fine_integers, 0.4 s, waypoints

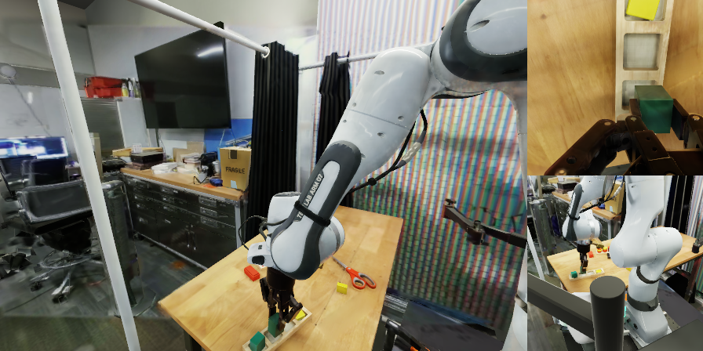R 437 121 62, 1 11 -99, -100 9 0, 29. Camera 134 461 563, 69 -68 -23, -70 -71 -1
43667,12078,6150,-20683,22568,1091,2876

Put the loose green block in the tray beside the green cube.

44450,12242,5985,-20377,22792,1225,1
